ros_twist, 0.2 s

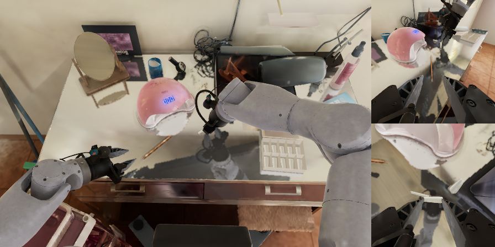R 539 -37 12, 23 26 -94, 78 -63 1, 36. L 384 225 72, 57 -62 -55, -73 -68 0, 39. Camera 13 5 860, 53 5 -84, 3 -100 -4

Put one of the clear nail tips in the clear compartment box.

right_twist: {linear: {x: -0.044, y: -0.045, z: 0.141}, angular: {x: -0.01, y: 0.03, z: 0.02}}
right_gripper: {position: 0.029}
left_twist: {linear: {x: 0.000, y: 0.000, z: 0.000}, angular: {x: 0.00, y: 0.00, z: 0.00}}
left_gripper: {position: 0.040}
